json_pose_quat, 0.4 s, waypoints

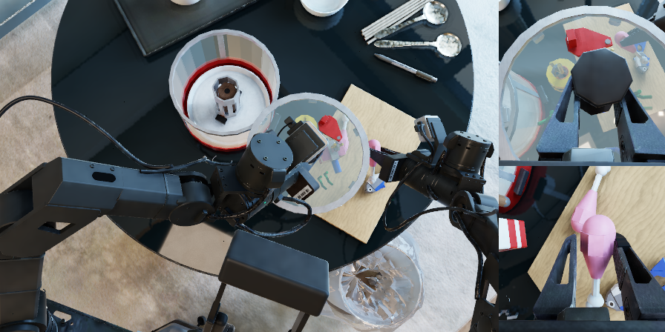R 487 -158 83, 31 68 -66, 43 -72 -54, 28. L 410 -24 246, 70 -41 -59, -51 -86 -1, 26. Camera 239 19 960, 15 6 -99, 34 -94 0
{"right": {"position": [0.487, -0.158, 0.083], "rotation": [0.339, -0.899, -0.153, -0.232], "gripper": 0.028}, "left": {"position": [0.410, -0.024, 0.246], "rotation": [0.117, 0.858, -0.238, 0.440], "gripper": 0.026}}

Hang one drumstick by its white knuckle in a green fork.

{"right": {"position": [0.473, -0.157, 0.089], "rotation": [0.387, -0.900, -0.055, -0.191], "gripper": 0.003}, "left": {"rotation": [0.117, 0.858, -0.237, 0.440], "gripper": 0.000}}
